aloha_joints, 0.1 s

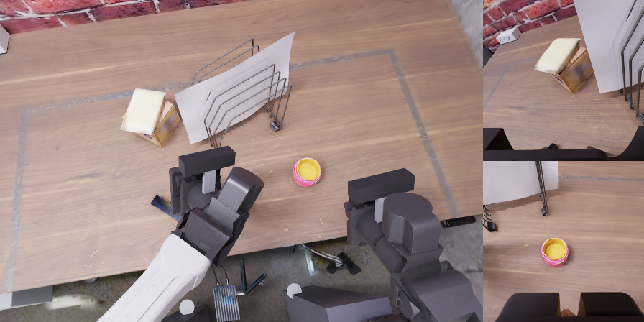R joints 2 50 41 -34 -1 -1, 247 -238 139, 73 5 -69, 7 -100 0, 0. L joints -44 101 71 -28 -55 -27, 361 80 122, 79 38 -49, 20 -90 -38, 47. Camera 166 -21 773, 33 -4 -94, -17 -99 -2
[-0.768, 1.770, 1.233, -0.485, -0.962, -0.476, 0.63, 0.039, 0.865, 0.709, -0.601, -0.016, -0.018, 0.00]

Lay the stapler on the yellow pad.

[-0.808, 1.840, 1.355, -0.925, -0.937, -1.014, 0.63, 0.039, 0.865, 0.709, -0.601, -0.016, -0.018, 0.00]
